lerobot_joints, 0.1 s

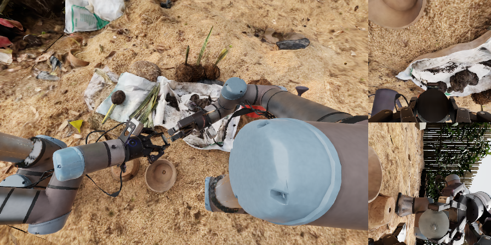R joints 87 -82 126 -43 -34 -90, 212 -94 230, -51 86 0, 0 0 100, 88. L joints -7 -95 138 -176 -62 -26, 197 -73 233, 39 -66 -64, 86 51 0, 48. Camera 46 -163 788, 38 2 -93, 2 -100 -1
{"right_j1.pos": 87.0, "right_j2.pos": -82.3, "right_j3.pos": 125.8, "right_j4.pos": -43.3, "right_j5.pos": -34.3, "right_j6.pos": -89.5, "right_grip.pos": 100, "left_j1.pos": -6.7, "left_j2.pos": -95.2, "left_j3.pos": 138.2, "left_j4.pos": -176.0, "left_j5.pos": -62.2, "left_j6.pos": -25.9, "left_grip.pos": 55}

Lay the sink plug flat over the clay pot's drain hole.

{"right_j1.pos": 87.0, "right_j2.pos": -82.3, "right_j3.pos": 125.8, "right_j4.pos": -43.3, "right_j5.pos": -34.3, "right_j6.pos": -89.5, "right_grip.pos": 54, "left_j1.pos": -6.7, "left_j2.pos": -95.2, "left_j3.pos": 138.2, "left_j4.pos": -176.0, "left_j5.pos": -62.2, "left_j6.pos": -25.9, "left_grip.pos": 9}
